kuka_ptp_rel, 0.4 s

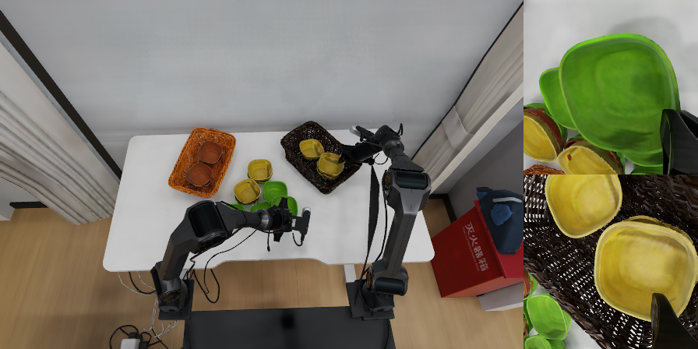R joints -11 124 -90 32 56 -13, 459 -271 133, 18 39 -90, -19 -89 -42, 24. L joints -66 118 -68 38 40 8, 241 -27 100, 38 -3 -92, -90 20 -38, 3. Camera -188 31 1152, 50 1 -87, 0 -100 -1

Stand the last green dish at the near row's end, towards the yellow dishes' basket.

R: PTP_REL {A1 -0.91, A2 2.36, A3 -1.61, A4 -0.13, A5 -0.03, A6 -1.46}
R: GRIP(24.9)
L: PTP_REL {A1 0.34, A2 4.02, A3 0.57, A4 3.89, A5 -4.13, A6 -3.89}
L: GRIP(0.0)
